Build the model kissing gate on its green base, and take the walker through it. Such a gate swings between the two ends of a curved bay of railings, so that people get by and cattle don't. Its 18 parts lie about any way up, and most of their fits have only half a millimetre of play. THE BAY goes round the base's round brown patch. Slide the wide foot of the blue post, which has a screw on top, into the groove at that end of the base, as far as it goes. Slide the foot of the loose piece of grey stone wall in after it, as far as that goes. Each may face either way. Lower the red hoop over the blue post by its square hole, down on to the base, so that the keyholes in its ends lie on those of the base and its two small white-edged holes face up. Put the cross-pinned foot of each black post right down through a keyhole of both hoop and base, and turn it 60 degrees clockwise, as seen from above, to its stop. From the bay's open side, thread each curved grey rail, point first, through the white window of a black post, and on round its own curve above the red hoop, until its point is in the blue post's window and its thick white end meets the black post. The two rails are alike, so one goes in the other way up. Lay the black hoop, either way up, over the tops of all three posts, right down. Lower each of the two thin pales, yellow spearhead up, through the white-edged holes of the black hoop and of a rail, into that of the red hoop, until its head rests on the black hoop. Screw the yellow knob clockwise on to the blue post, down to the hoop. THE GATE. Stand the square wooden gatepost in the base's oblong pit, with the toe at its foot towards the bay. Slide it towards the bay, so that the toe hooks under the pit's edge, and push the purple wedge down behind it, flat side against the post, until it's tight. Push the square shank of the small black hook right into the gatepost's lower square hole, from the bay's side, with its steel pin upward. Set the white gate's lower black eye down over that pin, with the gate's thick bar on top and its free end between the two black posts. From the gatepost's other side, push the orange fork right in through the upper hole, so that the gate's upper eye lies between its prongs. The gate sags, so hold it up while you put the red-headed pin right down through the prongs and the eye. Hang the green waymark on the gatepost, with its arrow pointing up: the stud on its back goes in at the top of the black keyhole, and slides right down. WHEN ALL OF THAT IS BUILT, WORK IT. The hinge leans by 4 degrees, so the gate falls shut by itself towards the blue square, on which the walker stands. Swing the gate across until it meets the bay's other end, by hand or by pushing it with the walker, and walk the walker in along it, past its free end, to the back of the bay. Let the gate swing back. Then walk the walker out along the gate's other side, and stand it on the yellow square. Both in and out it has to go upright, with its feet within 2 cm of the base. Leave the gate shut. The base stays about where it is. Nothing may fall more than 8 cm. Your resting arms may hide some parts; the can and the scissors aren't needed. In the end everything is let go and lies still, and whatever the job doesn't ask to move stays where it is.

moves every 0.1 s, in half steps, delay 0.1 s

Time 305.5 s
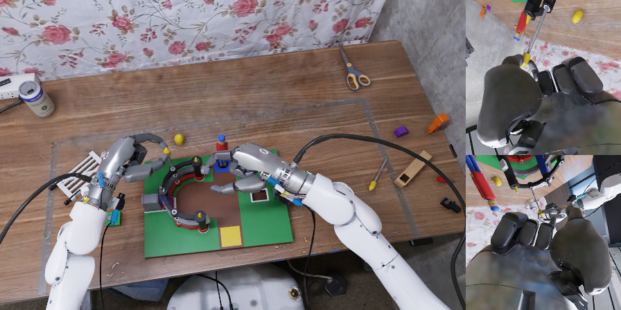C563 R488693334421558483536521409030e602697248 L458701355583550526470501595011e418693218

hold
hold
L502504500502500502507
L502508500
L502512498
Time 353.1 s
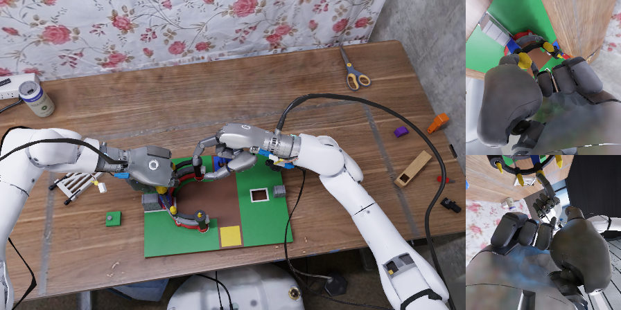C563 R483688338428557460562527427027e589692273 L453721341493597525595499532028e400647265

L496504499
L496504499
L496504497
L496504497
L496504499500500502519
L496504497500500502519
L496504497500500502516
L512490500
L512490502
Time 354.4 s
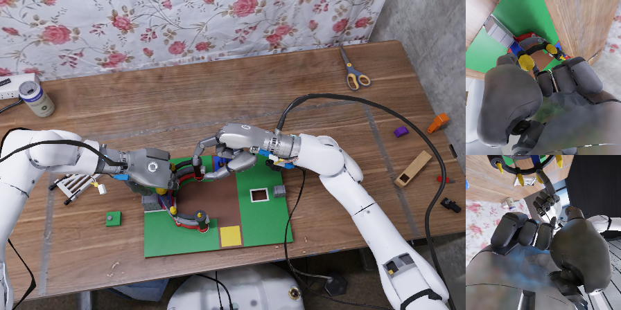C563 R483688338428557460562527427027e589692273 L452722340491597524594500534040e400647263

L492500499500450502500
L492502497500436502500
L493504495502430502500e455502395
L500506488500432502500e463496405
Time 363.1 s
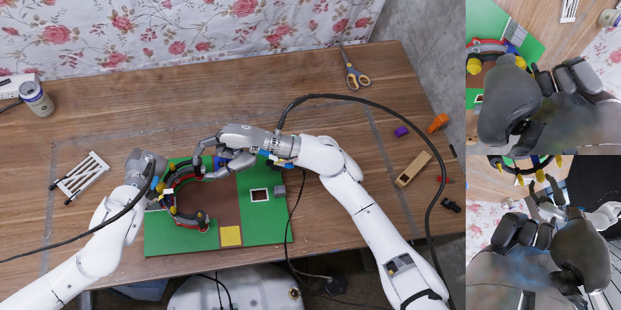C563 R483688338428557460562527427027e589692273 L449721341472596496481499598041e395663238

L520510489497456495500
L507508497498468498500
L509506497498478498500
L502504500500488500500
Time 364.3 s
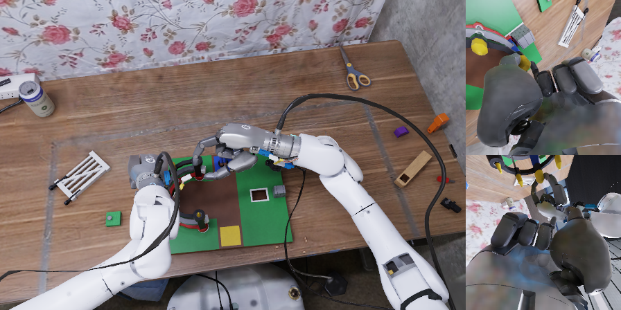C563 R483688338428557460562527427027e589692273 L451722340477596487450500587023e405674247

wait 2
L502502500500510500490
L502504500500518500490
L500504498500536500490
L500504498500550500490
L501504494498556500490
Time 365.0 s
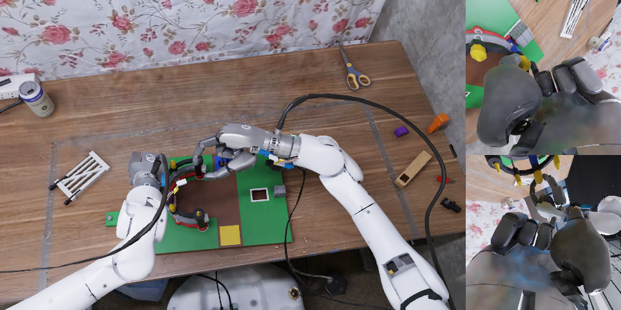C563 R483688338428557460562527427027e589692273 L451722341475596492468499595023e400669243

L501504492498556500490
L501504492498556500490
L501506492498558500490
L501506494498556500490
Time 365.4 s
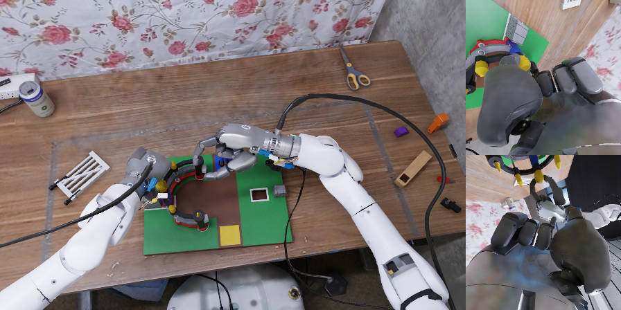C563 R483688338428557460562527427027e589692273 L451722341474596503508499600023e390656235

L501506492498556500490
L503506492496548499490
L506506491496538499486e507506519
L507506493496526499494e508512515
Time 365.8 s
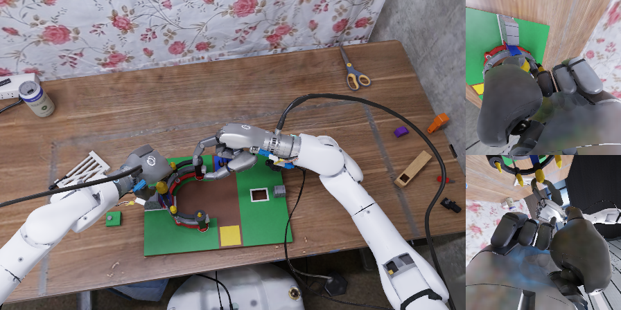C563 R483688338428557460562527427027e589692273 L450722342475596512542500591009e389651236

L508504491496516497500
L510506489498510498500
L510506489
L510506489
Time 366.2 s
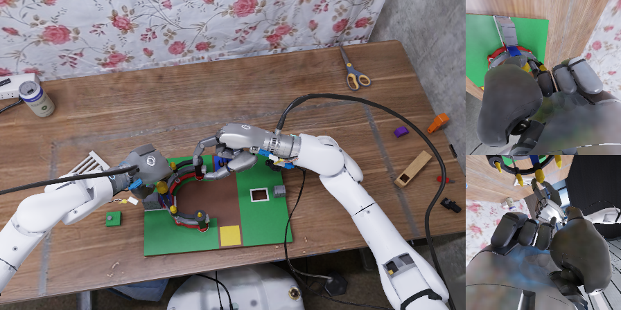C563 R483688338428557460562527427027e589692273 L450722342477596514551500586002e390652238

L508506487
L508506487
L508506489
L508504489
L508504489
L508504489
L508504489
L508504491
L508504491
L508504489
L508504489
L508504491
L508504491
L503504496498500500500
L496504501500500502500
L498504500
L498504500
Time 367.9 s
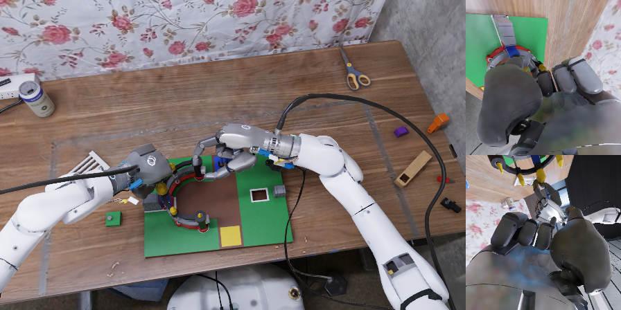C563 R483688338428557460562527427028e589692273 L450722342477596514551500586000e390652239

L498504498500498500540
L498504498498498500540
L500508490496502501525
L494504501500500502506
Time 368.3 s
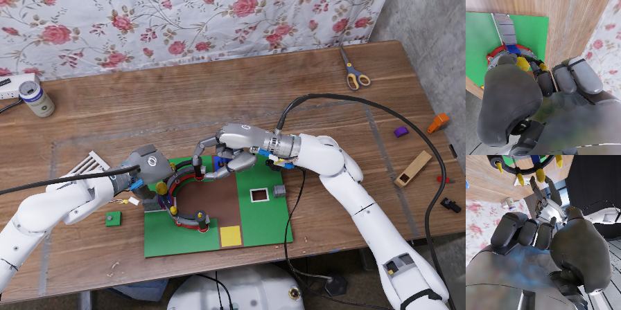C563 R483688338428557460562527427028e589692273 L451722341477596514551500586037e390652239

L491498507
L495496505
L497498504
L498498502
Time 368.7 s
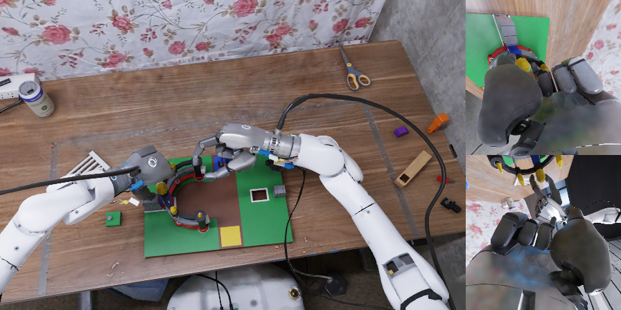C563 R483688338428557460562527427028e589692273 L450723341477596514551500586040e390652239

L500490500
L502482498
L504474499
L506470499
L509464497
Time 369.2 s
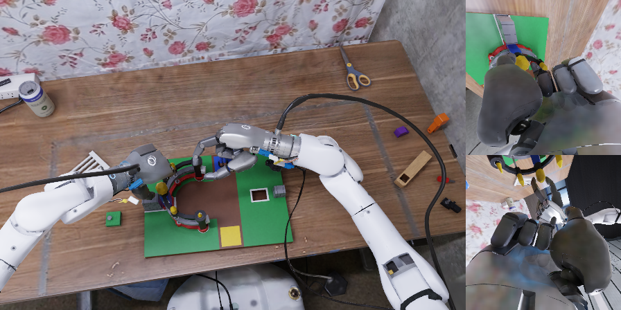C563 R483688338428557460562527427028e589692273 L451720341476596513551501586040e389651238

L511460496e499500494
L508468499e501506494
L508478499
L507490497
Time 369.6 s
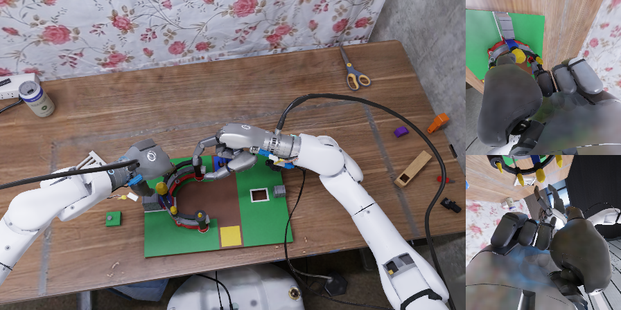C563 R483688338428557460562527427028e589692273 L452713341476596514551500586040e389650238

L505496497
hold
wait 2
L496492499499498494500
L490484498498494488500
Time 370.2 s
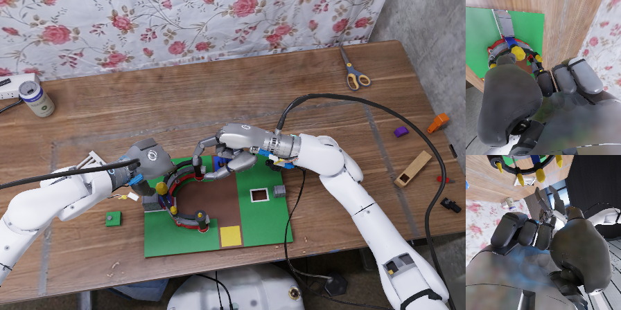C563 R483688338428557460562527427028e589692273 L453712340477596514551500586040e389650237

L467498501495484469482
L451516500492476454482
L434548497488466451482
L438564496488462449489e504532462
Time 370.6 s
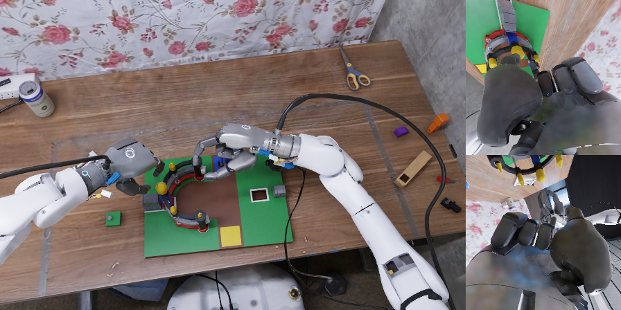C563 R483688338428557460562527427028e589692273 L447711340502600509539491592020e388649232

L439588492486460453486e512548465
L443596490486456453491
L451602492487456459500
L457612491488456465500
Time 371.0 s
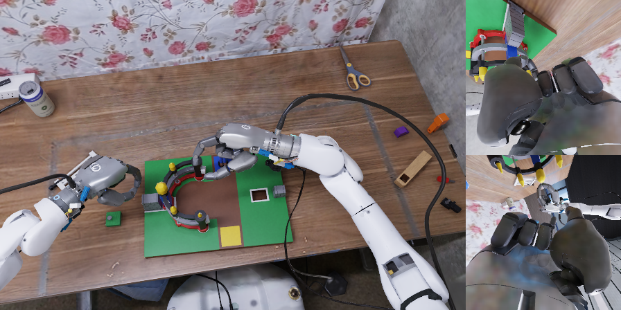C563 R483688338428557460562527427028e589692273 L437725340535593507507490599000e389656226

L473608489488462474500
L482600489489470480500
L493578493492478485500e528554492
L497566495493484491500e527546494
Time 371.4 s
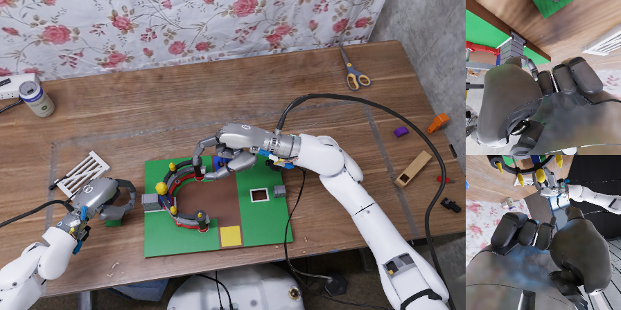C563 R483688338428557460562527427028e589692273 L432744340550586512481497598000e394667223

L500542500497490495500
L502524502500494498500
L502510502
L502506500
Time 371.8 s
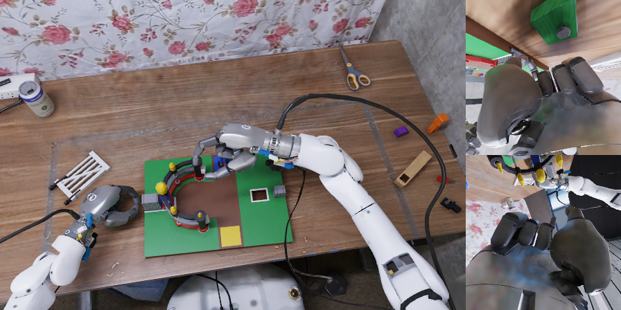C563 R483688338428557460562527427028e589692273 L432752339552584514475500597000e397673223

L500504500
L500504498
L502504498
L502504498
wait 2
L506502501
L512502502
L518502501
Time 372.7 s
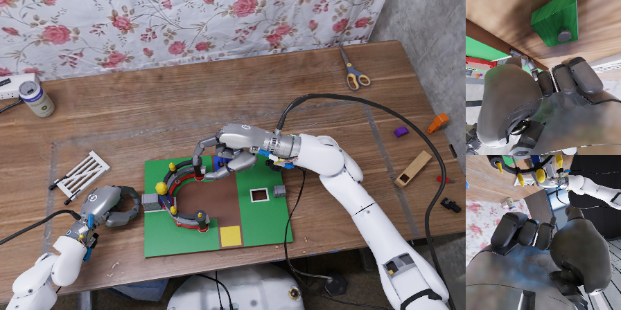C563 R483688338428557460562527427028e589692273 L432753340552585514474500597000e398673223

L522500502
L518500499
L514498498
L509498497
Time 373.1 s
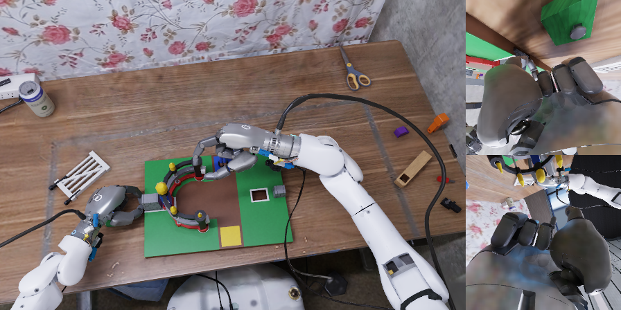C563 R483688338428557460562527427028e589692273 L435753340552585514474500597000e398674223

L504498499
L504498499
L504498499
L504498499
L504498499
L504498499
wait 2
L496498499
L488496498
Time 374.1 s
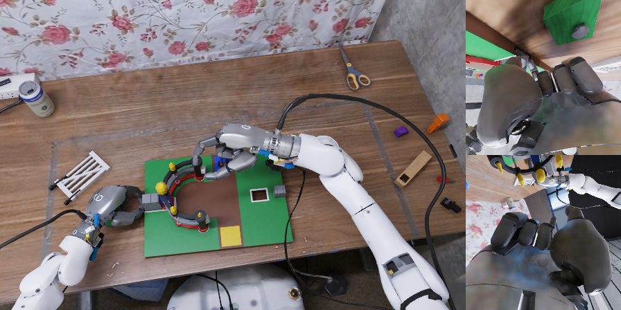C563 R483688338428557460562527427028e589692273 L436753340552585514474500597000e398674222

L478494498
L467494501
L465494502
L471494505
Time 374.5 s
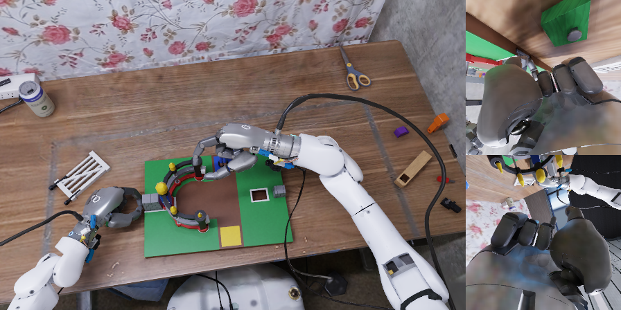C563 R483688338428557460562527427028e589692273 L435752338553584513476501597000e397673222

L481496507
L487498506
L489498506
L489498506
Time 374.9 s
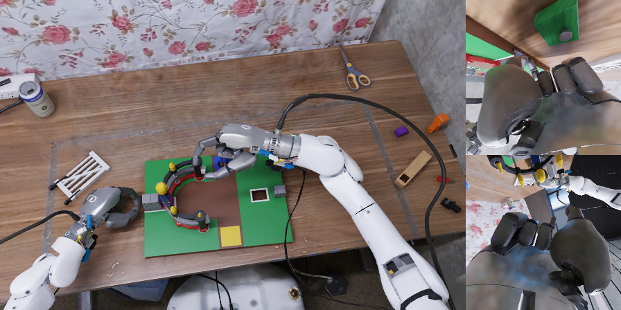C563 R483688338428557460562527427028e589692273 L432752338552584513476500597000e397672222

L489498506
L489498504
L493498503
L496498501
hold
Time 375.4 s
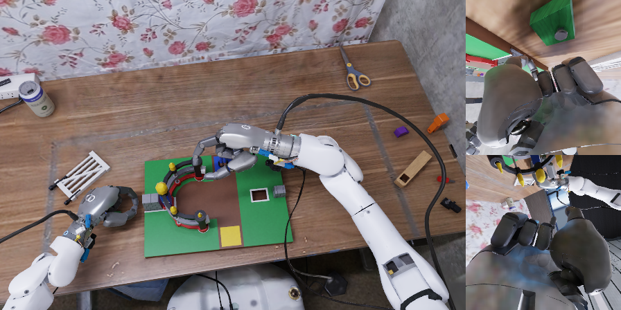C563 R483688338428557460562527427028e589692273 L431751339552584513475500597000e397672222

hold
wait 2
R514496502501504496500
R526492504500508490500
R561504508502518476500
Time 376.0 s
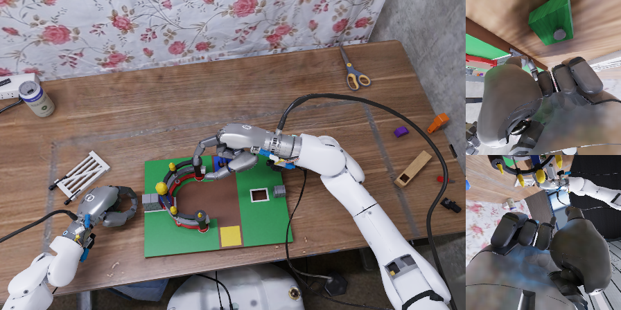C563 R484688339429559461562526426028e592692272 L431751339552584514475500597000e397672222

R590518509502526466500
R616532509503532456500
R626540509506532452500
R630544510508530451506
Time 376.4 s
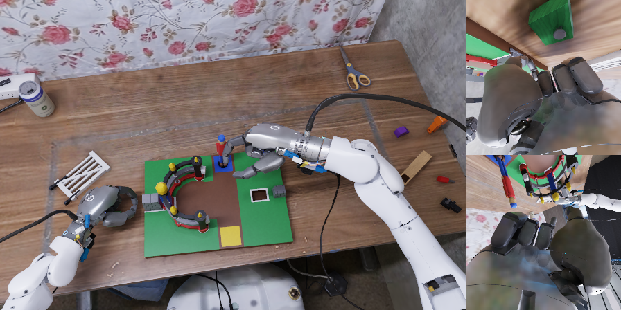C563 R503693341441577475551511415028e608688262 L431751339552584514475500597000e397672222

R630548512509526449506
R630548512511522449506e570440457
R630548512513520447500e564440460
R628550511515518448500
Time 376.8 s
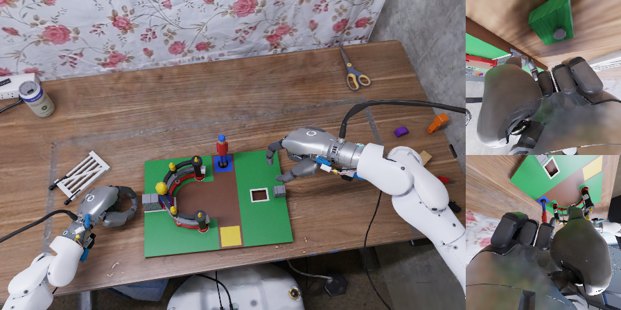C563 R530704345470595489537501407034e623678252 L431751339552584514475500597000e397672222

R624552511517514450500
R626554509519508448506
R626554509517506448506
R624554511519500448505
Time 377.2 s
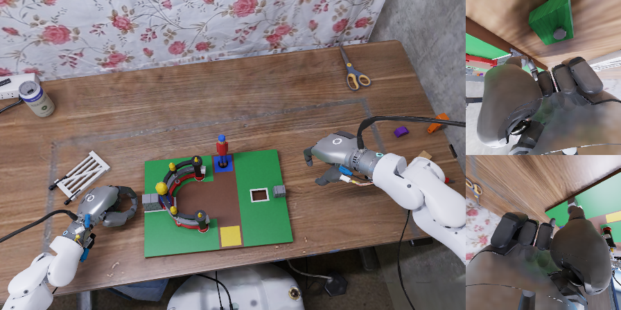C563 R556715348507600504528502404038e631668245 L431751339552584514475500597000e397672222

R624556511521496449500
R626560509518492450500
R627562507518490450500
R628562509520486451500
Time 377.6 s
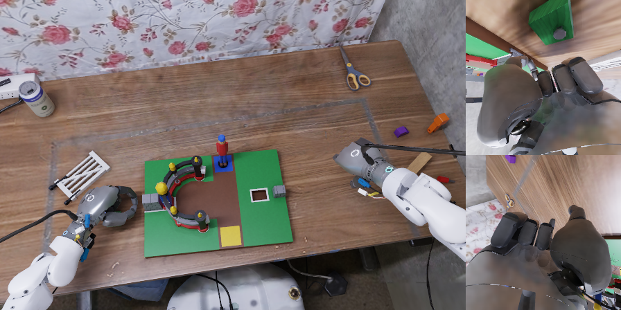C563 R582725351542588521534506406040e635662239 L431751339552584514475500597000e397672222

R627564507518480452500
R627564507518476454500
R624562509517474456500e502496474
R610558506512476464500e499502482
